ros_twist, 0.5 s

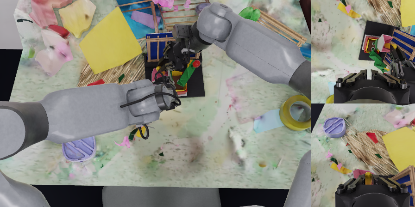R 568 -24 218, -3 48 -88, 100 4 -1, 18. L 459 -57 301, 33 -32 -89, 94 18 29, 11. Camera 124 37 1326, 28 -3 -96, -11 -99 0

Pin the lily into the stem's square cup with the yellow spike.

right_twist: {linear: {x: -0.001, y: -0.010, z: -0.026}, angular: {x: 0.00, y: 0.00, z: 0.00}}
right_gripper: {position: 0.005}
left_twist: {linear: {x: 0.000, y: 0.000, z: 0.000}, angular: {x: 0.00, y: 0.00, z: 0.00}}
left_gripper: {position: 0.012}
